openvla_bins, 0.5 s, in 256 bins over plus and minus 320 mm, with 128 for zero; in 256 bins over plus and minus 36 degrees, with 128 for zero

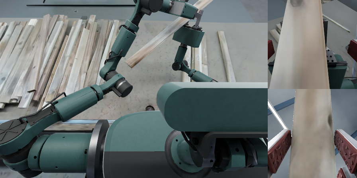R 292 -363 594, 14 -82 -56, -49 -54 68, 49. L 254 -341 569, 83 -12 54, 50 57 -65, 86. Camera 759, 0 -45 -89

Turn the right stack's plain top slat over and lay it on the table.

128 128 129 127 128 122 17 128 129 129 125 128 123 255
